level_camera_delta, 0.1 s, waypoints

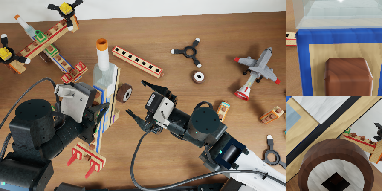R -18 568 212, -85 6 52, 49 -25 84, 76. L -113 549 191, 49 50 71, 85 -11 -51, 32. Camera 893, -1 93 36, 100 1 0

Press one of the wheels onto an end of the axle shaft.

R523501486499500498501 L499500501500499500468
